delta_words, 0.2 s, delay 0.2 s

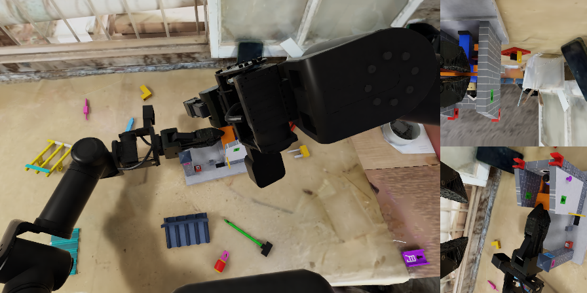R -24 421 296, -29 76 58, -89 1 -45, 50. L 3 625 311, 97 9 24, 9 -100 1, 5. Camera 718, 0 91 40, 100 0 0

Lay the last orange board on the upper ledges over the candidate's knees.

R tipaway 0 open 1 L right 4 down 1 away 1 tipright 2 close 5
